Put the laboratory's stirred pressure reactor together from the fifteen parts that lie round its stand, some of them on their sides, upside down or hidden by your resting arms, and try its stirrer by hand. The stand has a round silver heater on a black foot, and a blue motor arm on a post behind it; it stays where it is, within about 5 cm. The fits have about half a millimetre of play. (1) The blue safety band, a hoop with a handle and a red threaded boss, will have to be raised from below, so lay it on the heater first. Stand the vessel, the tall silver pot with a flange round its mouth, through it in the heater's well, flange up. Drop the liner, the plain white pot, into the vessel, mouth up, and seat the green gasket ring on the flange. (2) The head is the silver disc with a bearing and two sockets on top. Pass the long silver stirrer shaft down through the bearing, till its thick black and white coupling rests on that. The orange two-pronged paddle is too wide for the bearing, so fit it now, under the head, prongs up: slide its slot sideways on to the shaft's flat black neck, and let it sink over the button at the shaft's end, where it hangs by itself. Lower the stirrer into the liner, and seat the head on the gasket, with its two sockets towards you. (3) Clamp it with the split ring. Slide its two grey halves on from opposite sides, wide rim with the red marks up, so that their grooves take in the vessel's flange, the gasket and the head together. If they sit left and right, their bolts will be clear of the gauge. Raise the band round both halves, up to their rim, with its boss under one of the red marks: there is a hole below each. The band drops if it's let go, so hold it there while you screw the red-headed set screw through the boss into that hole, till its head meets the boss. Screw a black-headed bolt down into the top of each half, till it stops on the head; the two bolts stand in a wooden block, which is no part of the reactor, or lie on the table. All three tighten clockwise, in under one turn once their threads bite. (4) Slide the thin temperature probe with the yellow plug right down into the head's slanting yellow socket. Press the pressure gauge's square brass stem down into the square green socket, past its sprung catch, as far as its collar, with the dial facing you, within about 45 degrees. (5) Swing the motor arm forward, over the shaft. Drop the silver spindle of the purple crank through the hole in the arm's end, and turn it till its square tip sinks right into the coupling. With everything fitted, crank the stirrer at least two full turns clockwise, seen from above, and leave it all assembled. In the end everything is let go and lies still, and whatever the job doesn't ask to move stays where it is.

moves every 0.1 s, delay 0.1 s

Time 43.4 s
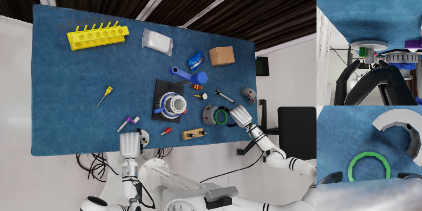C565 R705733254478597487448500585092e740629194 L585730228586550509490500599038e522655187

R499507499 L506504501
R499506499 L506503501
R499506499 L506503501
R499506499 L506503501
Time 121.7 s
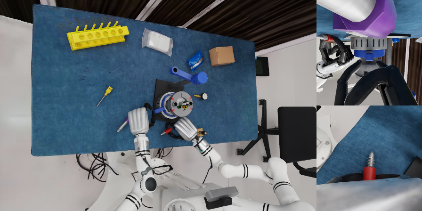C565 R623738237450584478446490583019e717668193 L595724257591526533466499594029e536674161

R500475501
R500471501
R499480502
R499492502e501494508
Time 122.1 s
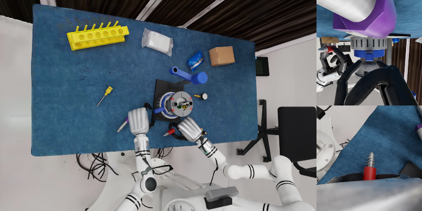C565 R622728237449583478446489583019e719665196 L595724257591526533466499594029e536674161

hold
hold
hold
hold
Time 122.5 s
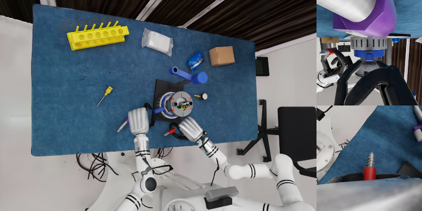C565 R622728237449583478446489583019e720663197 L595724257591526533466499594029e536674161

R510494502495505502490
R519489503489511504490
R530483508485516506490
R534479508482519507490
R538477510482521506490
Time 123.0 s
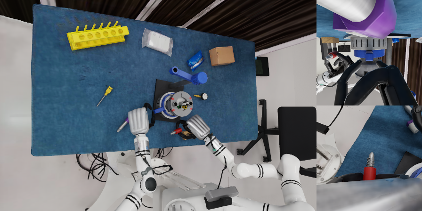C565 R633723239438574472464505593019e725657198 L595724257591526533466499594029e536674161

R538476510481521507490
R536479513482521504490
R534481516483522500490
R527485518485522495490e490464535
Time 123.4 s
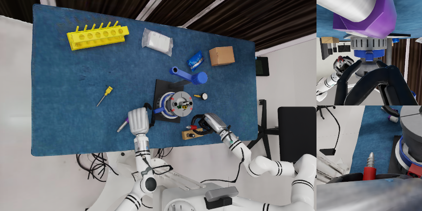C565 R647715243426562475494532595019e729644203 L595724257591526533466499594029e536674161

R524488521486522492490e479466540
R518490520489518491490
R514491520491516492490
R502494515494510496490
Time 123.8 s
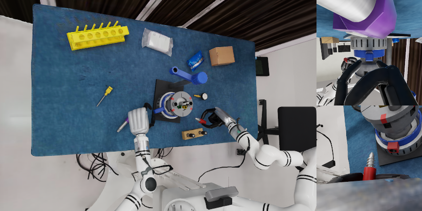C565 R655712250428567483524547585019e723634214 L595724257591526533466499594029e536674161

R494496513498505498490
R492498507
R493499504
R497500502
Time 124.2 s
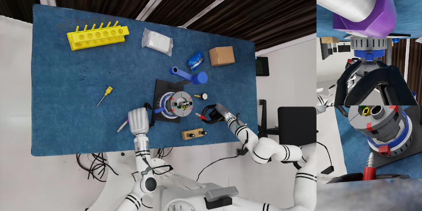C565 R653711253428568485528548583019e718632219 L595724257591526533466499594029e536674161

hold
hold
hold
L507502502
L513504504
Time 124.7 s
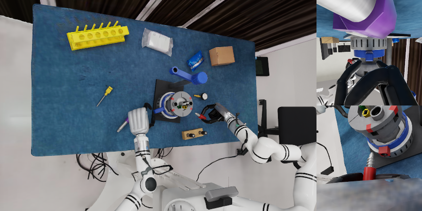C565 R653711253428568485528548583019e717632219 L595725257590527533466498594029e536674162

L516503504
L509501503e501501515
L507501502e499499517
L506502502
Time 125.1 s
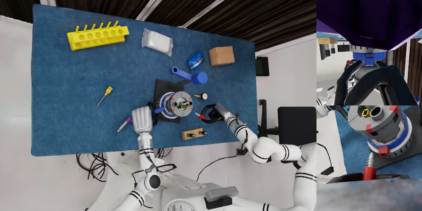C565 R653711253428568485529548583019e717632219 L599726259590526533466498594029e539676166

L507502502
L508502502
L507502502e502500514
L507501502501500499500e501498517
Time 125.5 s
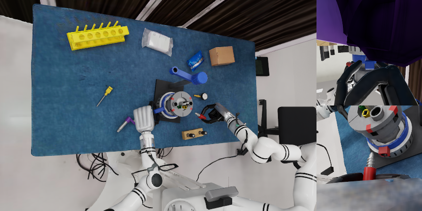C565 R653711253428568485529548583019e717632219 L602726260591526534466499594029e540676169

L506502501
L503502501
L503500500
L502499500
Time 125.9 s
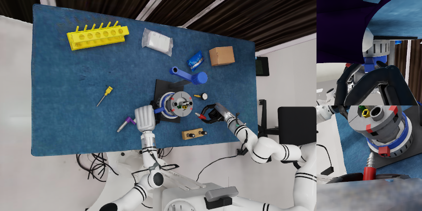C565 R653711253428568485528548583019e717632219 L603727260591526533466498594029e540676172

hold
hold
L501499500500500500468
L501499500500500500468
L501500500500500500487
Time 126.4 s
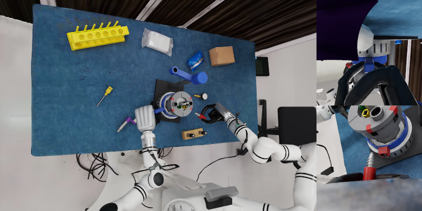C565 R653711253428568485528548583019e717632219 L603727260591526533466498594017e540676172

L501500500500500500487
L500500500500500500487
L500497500
L500493500
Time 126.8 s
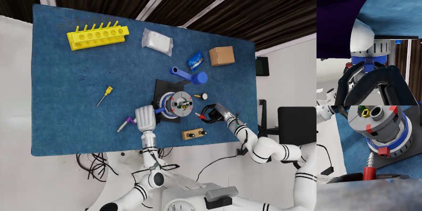C565 R653711253428568485528548583019e717632219 L604727260591526533466498594017e540676173

L499490500
L498488501e493494511
L498493501e494494511
L499498500
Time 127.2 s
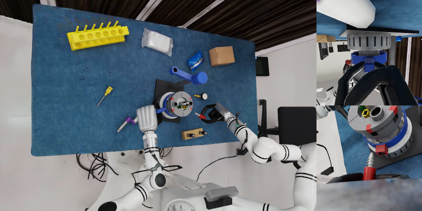C565 R653711253428568485528548583019e717632219 L604723260591526534466498594017e539675174

hold
hold
hold
L499499500499500499490
L499498501
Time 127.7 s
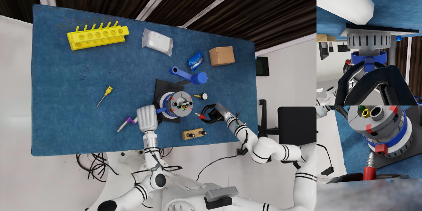C565 R653711253428568485528548583019e717632219 L603723260591525533466499594017e538674175

L499496501
L500494501e495494511
L500494501e495494513
L500494500
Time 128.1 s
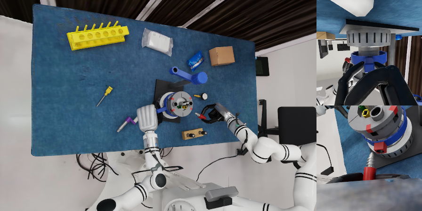C565 R653711253428568485528548583019e717632219 L603721261591525533466499594017e537673177

L500494499
L500494500
L499494500
L500494501e496494510
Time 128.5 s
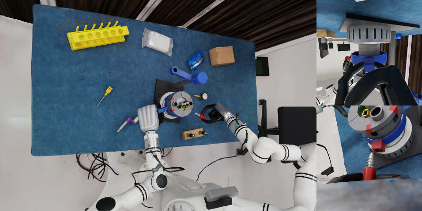C565 R653711253428568485528548583019e717632219 L603719260591525533466499594017e536672179

L500494501e497494511
L500494500
L500493500500500499490
L500494500
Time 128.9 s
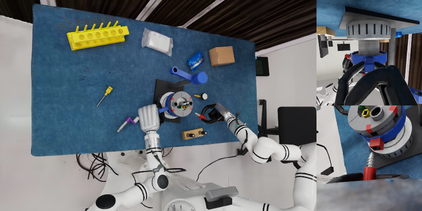C565 R653711253428568485528548583019e717632219 L603716260591525533466499594017e535670181

L500494500
L500494500500500498490
L500494501e496494508
L500494500e497494509
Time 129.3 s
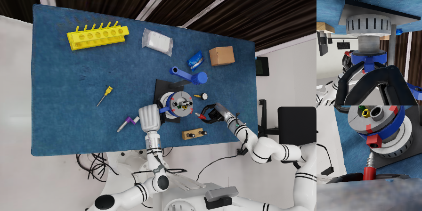C565 R653711253428568485528548583019e717632219 L603714260591523533466500594017e534669182

L500493500
L500494500501500499490
L500496500
L500498501
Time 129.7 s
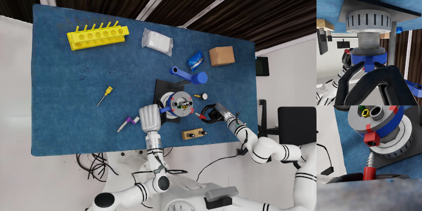C565 R653711253428568485528548583019e717632219 L603712260591522534466500594017e533668183

hold
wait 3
R500499500499499497490
R500497500497498495490
R496497502498498497490
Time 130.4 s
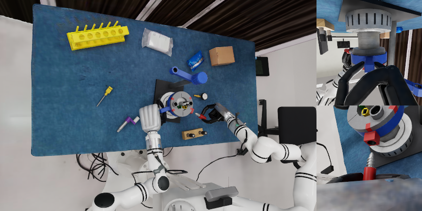C565 R653711253431570482529549582019e716631220 L603712260592522533466499594017e533668183

R495498505
R495500503
R494500502
R493500502
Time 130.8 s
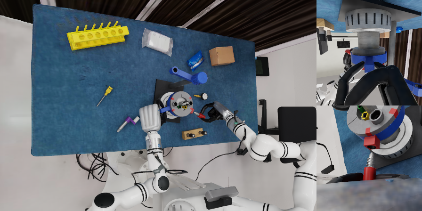C565 R651710254432571482529549582019e713630222 L603712260592522533466499594017e533668183

R494500503
R494500503
R494500503
R494500502
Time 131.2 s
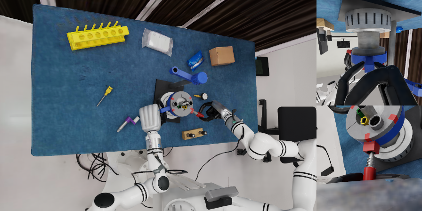C565 R648710256432571482529549582019e710631223 L603712260592522533466499594017e533668183

R494501502
R493501502
R494500502
R494500503
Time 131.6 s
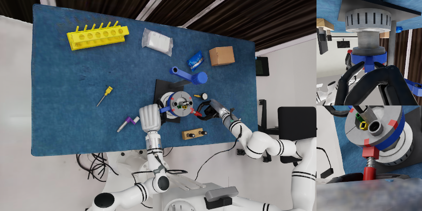C565 R646710257432571482529549582019e708631224 L603712261592522534466499594017e533668183

R493500503
R500500500
R500500500
hold
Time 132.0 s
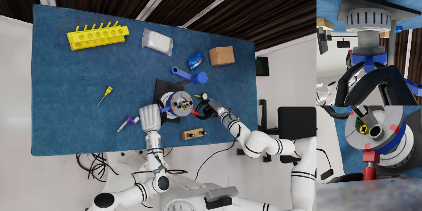C565 R645710257432571482529549582019e707631224 L603712261592522533466499594017e533668183

hold
hold
hold
R500499500497501502490
R499499501494501504490
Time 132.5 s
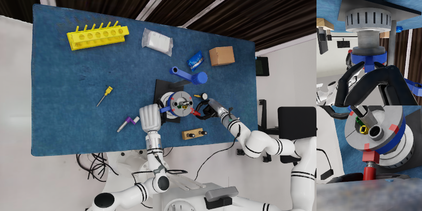C565 R645710257431570481529551581019e707631224 L603712260592522533466499594017e533668183

R498499503489501506490
R497499503486501508490
R497498503485502509490
R498498503485502509490
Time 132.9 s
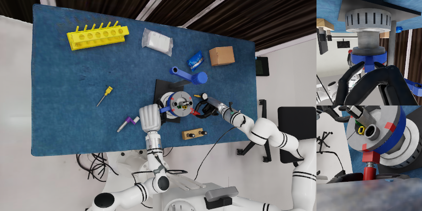C565 R645711257426560468524567570019e709630224 L603712260592522534466499594017e533668183

R497498504485502509490
R497499504485503509490
R496499504485503509490
R496499503484502509490
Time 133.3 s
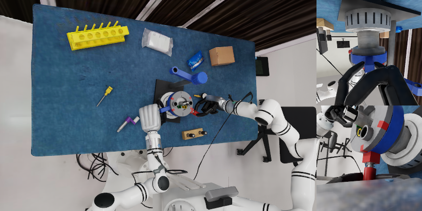C565 R644710258421543457516583553019e706632224 L603712261592522534466499594017e533668183

R496499503485502508490
R496500503486503508490
R496500503493502505490
R496499503498503502490
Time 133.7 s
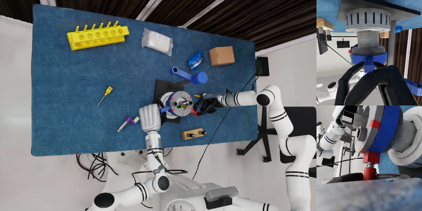C565 R644711258417527451509593537019e699635226 L603712261591522534466499594017e533668183

R497498503
R497498503
R500500500500500500490
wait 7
R500500501500500500518
R500500500500500500518
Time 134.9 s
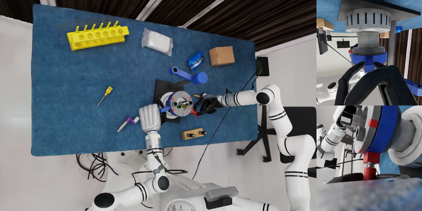C565 R644711258417527451509593537019e698635226 L603712261592522534466499594017e533668183

R500500500500500500513
hold
hold
hold
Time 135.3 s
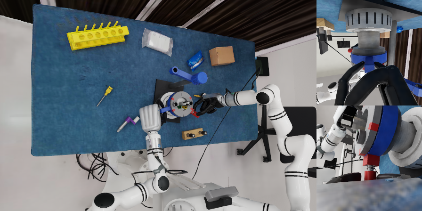C565 R644711258417527451509593537026e701635225 L603712260592522533466499594017e533668183

R501500500504503502500
R501500500508505503500
R503501498515507505500
R502501498520509507500
R503502494524510509500
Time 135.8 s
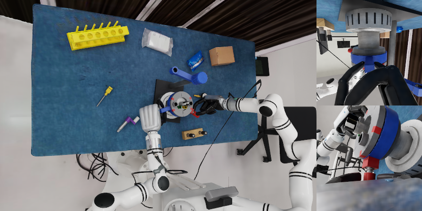C565 R644711258409528469508585552026e715639217 L603712260592522533466499594017e533668183

R502501495526512510500
R501501492525510509500
R499501491522509508500
R498502492522511509500
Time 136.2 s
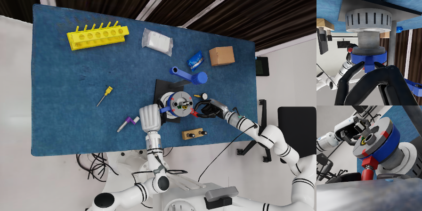C565 R645711259403523495511562578026e729651195 L603712260592522533466499594017e533668183

R498502493522512510500
R497502493521512510500
R497501495521512510500
R497502496517511509500
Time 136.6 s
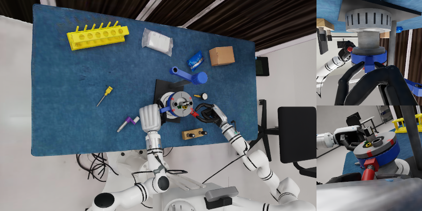C565 R646712257402508517519535592026e722670166 L603712260592522533466499594017e533668183

R497502497514509508500e449519447
R497500499510506506500e462510468
R497502497506503502500
R499500499503501501500
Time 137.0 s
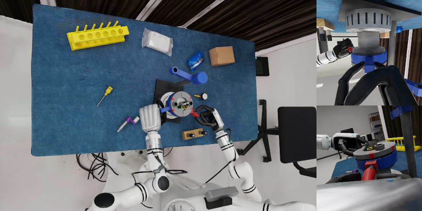C565 R645712256404497526525523594026e707678148 L603712260592522533466499594017e533668183

hold
hold
hold
hold
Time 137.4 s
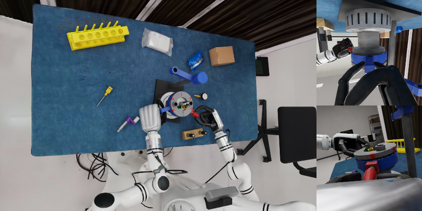C565 R645712256404496526525523594026e704678146 L603712260592522533466499594017e533668183

R499502500
R499506500
R500504500
hold
hold
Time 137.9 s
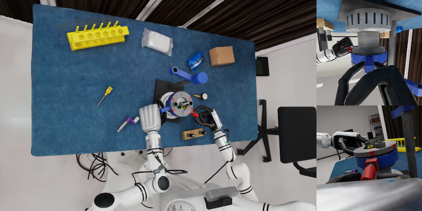C565 R645714256404496526525523594026e703679146 L603712260592522533466499594017e533668183

hold
R500500500500501500471
R499500501500501500471
R498500500500500500486
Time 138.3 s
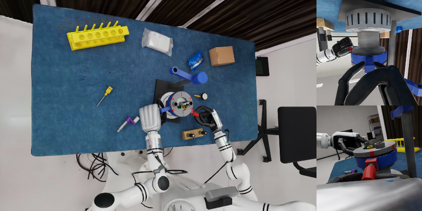C565 R645714256404496527526523594019e703679146 L603712260592522534466499594017e533668183

R499500500500500500486
R499500500500500500486
R495498502499499496490
R494495503498498493490
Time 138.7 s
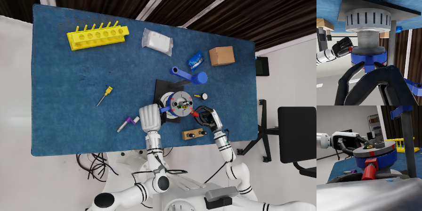C565 R645713257404499527526522594019e706678149 L603712261591522534465499594017e533668183

R496493502493497493490
R498492500489497496490
R499492499487497499490
R499492500486497502490e538477550
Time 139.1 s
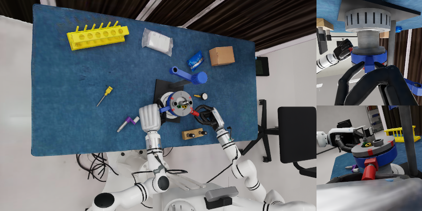C565 R645712257403509524525535590019e717674162 L603712261592522534466499594017e533668183

R498494501486498505490e532475548
R498495501487498506490
R498496501487499507490
R497496502486499508490
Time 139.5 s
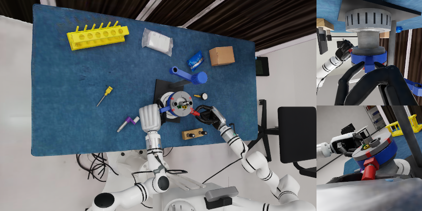C565 R645712257402506521521556580019e727665178 L603712261592522534466499594017e533668183

R497496503486499508490
R498496503487499508490
R498496502487500508490
R498496503486500508490
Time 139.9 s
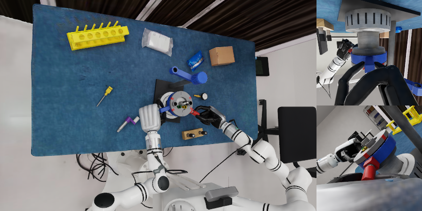C565 R645712257402500520514574566019e732656189 L603712261591522534466499594017e533668183

R498496503486499508490e506470526
R498496503486500508490
R498496503487500508490
R498496503486500508490
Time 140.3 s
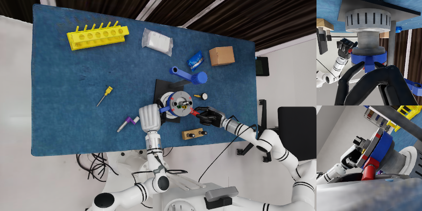C565 R644712257402495520505587549019e733647197 L603712261591522534465499594017e533668183

R498497504486501509490
R497497504486501509490
R498497504485501509490
R498497504485502508490
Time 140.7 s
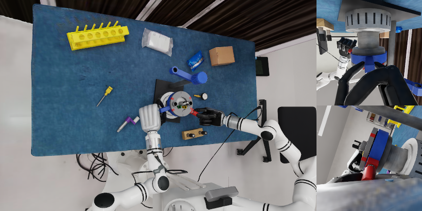C565 R644711257403488521495596529019e731644202 L603712261592522534466499594017e533668183

R497498504485502508490
R497498503485501509490
R497498503484501509490
R497498504484501508490
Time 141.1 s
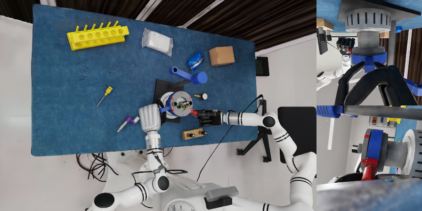C565 R644711257404484525485599507019e724648207 L603712261592522534466499594017e533668183

R497497504485502508490
R497498504486502508490
R498498504492501505490
R497498504497501502490
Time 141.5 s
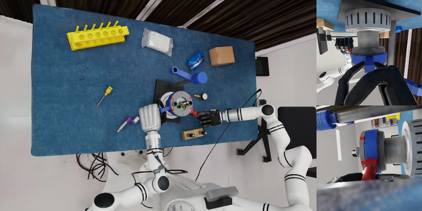C565 R644711257406481528477597489019e717650212 L603712261591522534465499594017e533668183

R498498503
R498498503
R500500500500500500490
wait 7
R500500500500500500518
R500500500500500500518
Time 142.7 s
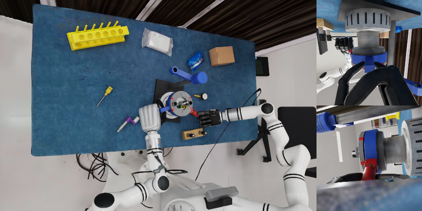C565 R644711257406481528477597489019e716650213 L603712261591522534465499594017e533668183

R500500500500500500514
R500501499500500500505
hold
hold
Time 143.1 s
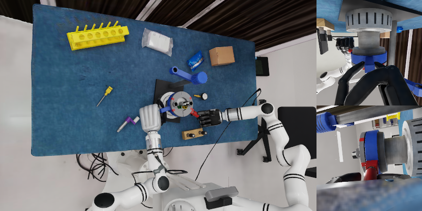C565 R644711257406480528476597489026e717650212 L603712260592522533466499594017e533668183

hold
R501500500506501497500
R501500500512501495500
R502500499521502491500
R501501499527503489500
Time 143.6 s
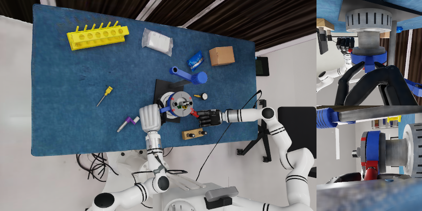C565 R644712258406483529484599505026e724648207 L603712260592522533466499594017e533668183

R500498497530502489500
R500498497529502489500
R499498495525500490500
R498499494521499492500
